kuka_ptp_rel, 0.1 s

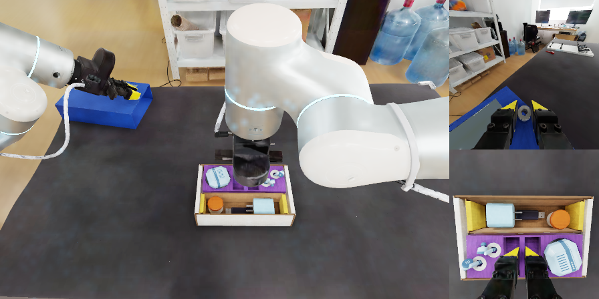R joints -4 -66 37 102 -80 11 -97, 568 -11 56, 6 2 -100, 2 100 2, 8. L joints 47 -63 -56 65 54 35 62, 865 299 74, 38 -65 -66, -86 -50 0, 22. Camera 173 35 595, 67 0 -75, -1 -100 -1

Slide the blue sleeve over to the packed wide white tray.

R: PTP_REL {A1 0.26, A2 -0.49, A3 -0.06, A4 -0.81, A5 0.56, A6 -0.53, A7 -0.29}
R: GRIP(0.0)
L: PTP_REL {A1 -0.08, A2 0.09, A3 0.09, A4 0.04, A5 0.20, A6 0.05, A7 -0.11}
L: GRIP(7.7)
